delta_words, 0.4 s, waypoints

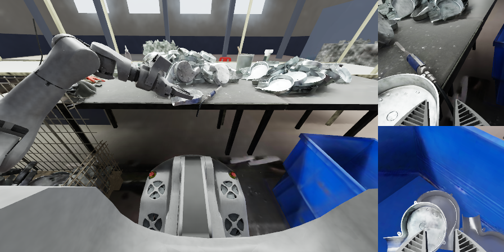R 842 456 204, 49 79 37, 63 -3 -78, 32. L 0 214 542, 77 49 42, 42 11 -90, 31. Base. Camera 277, 0 59 81, 100 -1 0

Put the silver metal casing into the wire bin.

R right 0 tipaway 0 open 1 L right 42 down 38 away 20 tipright 1 open 2 B500500500
